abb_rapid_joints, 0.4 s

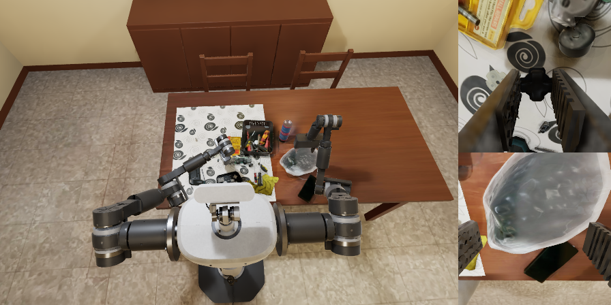R joints -62 72 100 -110 16 138 -3, 486 -439 175, 3 -1 -100, -2 -100 1, 80. L joints -122 -110 151 -71 -11 100 4, 526 16 55, 15 1 -99, -92 -37 -15, 22. Camera -180 -13 1382, 49 -1 -87, -4 -100 -1
T_ROB_R: MoveAbsJ [-62.3,72.1,99.7,-110.0,16.4,138.1,-3.4], vmax, fine, tool0;
T_ROB_R: g_MoveTo 80.0;
T_ROB_L: MoveAbsJ [-122.1,-109.6,151.5,-71.0,-11.5,99.7,3.8], vmax, fine, tool0;
T_ROB_L: g_MoveTo 22.5;

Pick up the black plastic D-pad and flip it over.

T_ROB_L: MoveAbsJ [-115.0,-109.4,137.6,-82.6,-27.8,95.3,-6.5], vmax, fine, tool0;
T_ROB_L: g_MoveTo 9.4;
